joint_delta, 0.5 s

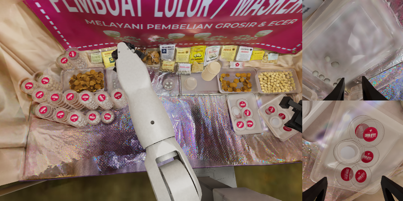R joints 13 -17 11 110 87 -53 93, 378 -238 97, 6 -12 -99, 79 -60 12, 74. L joints 19 12 16 -63 -82 36 84, 584 463 70, 0 1 -100, -56 -83 -1, 24. Torso joints -168. Base. Camera 272 394 775, 28 -4 -96, -3 -100 3

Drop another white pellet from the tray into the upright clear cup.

R500500500500500500500501 L549520534625529482417499 B500500500
